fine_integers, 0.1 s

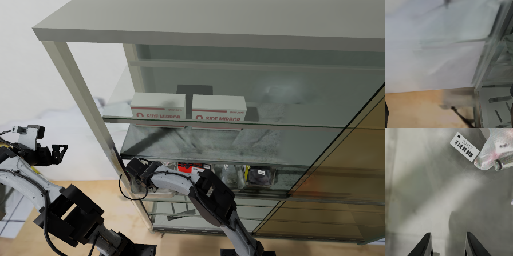R 307 162 49, 54 5 -84, 11 -99 1, 28. L 275 511 294, 83 1 -55, 0 -100 -1, 98. Camera -123 -14 877, 66 2 -75, 5 -100 1
30683,16247,4948,-29850,-1739,-8868,2759,27471,51098,29356,-27553,85,-14833,9820

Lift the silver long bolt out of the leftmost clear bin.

28431,17177,3233,-30367,-1169,-6838,2846,27468,51089,29381,-27549,88,-14839,9820
